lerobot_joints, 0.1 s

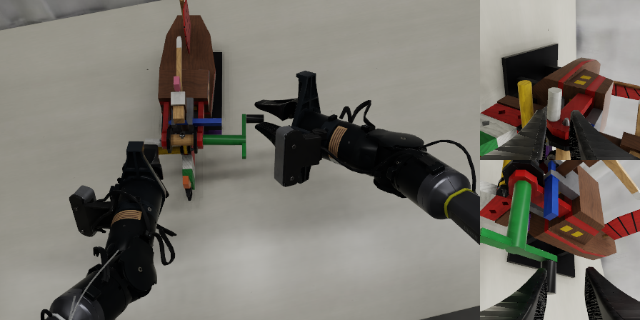R joints 19 99 -51 -68 -27 -4, 394 -63 174, 59 65 -48, 69 -10 72, 28. L joints -42 92 -37 -61 -32 -51, 359 116 155, 86 -15 -49, 48 -7 87, 18. Camera 76 18 904, 33 -4 -94, -13 -99 0
{"right_j1.pos": 19.3, "right_j2.pos": 99.0, "right_j3.pos": -50.8, "right_j4.pos": -67.7, "right_j5.pos": -27.5, "right_j6.pos": -4.1, "right_grip.pos": 28, "left_j1.pos": -41.5, "left_j2.pos": 92.1, "left_j3.pos": -37.1, "left_j4.pos": -61.0, "left_j5.pos": -32.0, "left_j6.pos": -51.0, "left_grip.pos": 18}

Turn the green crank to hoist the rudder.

{"right_j1.pos": 14.9, "right_j2.pos": 89.1, "right_j3.pos": -45.9, "right_j4.pos": -83.3, "right_j5.pos": -28.6, "right_j6.pos": 9.4, "right_grip.pos": 28, "left_j1.pos": -46.8, "left_j2.pos": 81.1, "left_j3.pos": -33.4, "left_j4.pos": -79.0, "left_j5.pos": -33.5, "left_j6.pos": -35.3, "left_grip.pos": 17}
